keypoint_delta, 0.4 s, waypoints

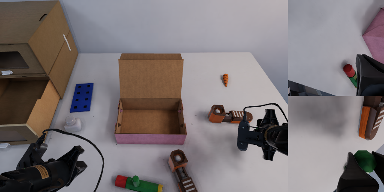R 376 510 282, 31 78 54, 11 -60 80, 31. L -178 477 161, 30 83 47, 60 -55 58, 0. Camera 575, -1 76 65, 100 1 0

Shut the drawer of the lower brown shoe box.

R500482502467482545484489513 L480518488479477540474477547
